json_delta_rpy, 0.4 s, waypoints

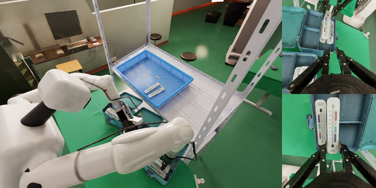R 453 -401 171, 3 4 -100, 98 21 3, 30. L 402 -223 209, -3 -76 -65, -91 -25 34, 17. Camera 178 -517 1047, 44 54 -72, 77 -64 0

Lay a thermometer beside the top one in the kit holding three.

{"right": {"position": {"x": 0.3, "y": -0.8, "z": -8.6}, "rotation": {"roll": 0.2, "pitch": 0.1, "yaw": 0.0}, "grip": 0.19}, "left": {"position": {"x": -18.7, "y": -25.9, "z": -19.3}, "rotation": {"roll": -2.0, "pitch": 18.8, "yaw": 12.6}, "grip": 0.00}}
